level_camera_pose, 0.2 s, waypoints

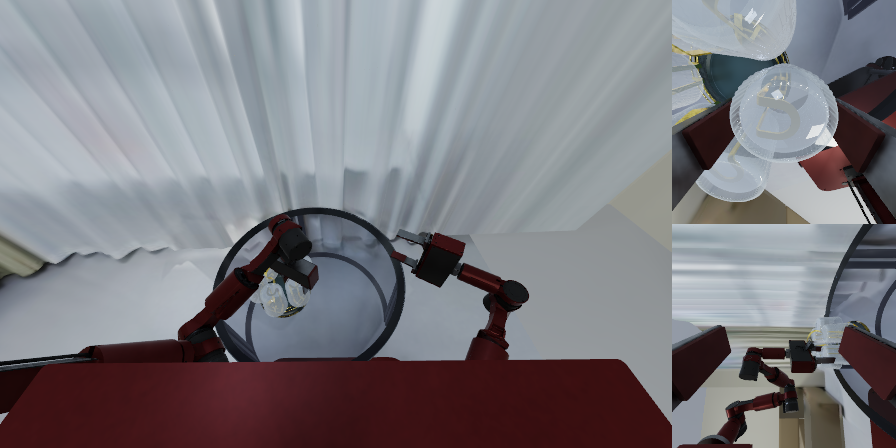R 176 522 393, -86 1 50, 1 100 0, 92. L -135 693 362, -1 100 -1, 87 0 -49, 71. Base. Head 0 48. Camera 858, 0 74 67, 100 1 0
R544630348414501550501600500092 L466673340499600499587500451071 B500500500 E500500

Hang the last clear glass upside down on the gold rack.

R544630348413502549502600500092 L466673340499600499587500451058 E500499
